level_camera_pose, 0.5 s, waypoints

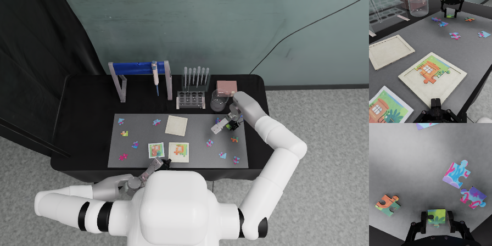R 263 1169 460, 0 100 0, -59 0 81, 36. L -74 1168 256, 64 47 61, 69 0 -72, 0. Camera 1186, 1 93 38, 100 -1 0
R566792365500600500441500581036 L481792314564547561569500428000

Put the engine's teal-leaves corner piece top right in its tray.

R566793365500600500441500581021
